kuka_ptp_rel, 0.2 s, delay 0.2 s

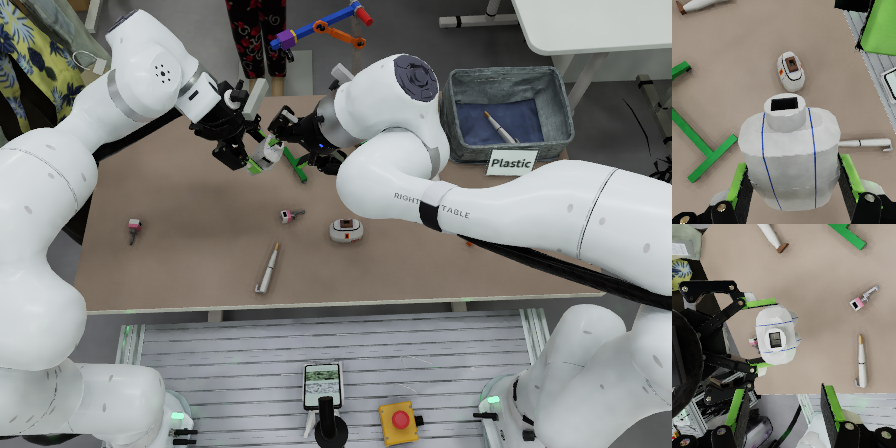R joints 65 -15 -14 -123 13 146 67, 401 68 323, 26 55 -79, -34 -72 -61, 62. L joints 0 -7 -13 -116 -37 103 100, 450 129 240, -21 -56 -80, -97 23 10, 68. Camera -140 -8 1093, 45 -1 -89, -4 -100 -1

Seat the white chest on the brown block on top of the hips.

L: PTP_REL {A1 -0.27, A2 -0.52, A3 0.10, A4 -0.38, A5 -0.17, A6 -0.17, A7 2.81}
L: GRIP(28.3)
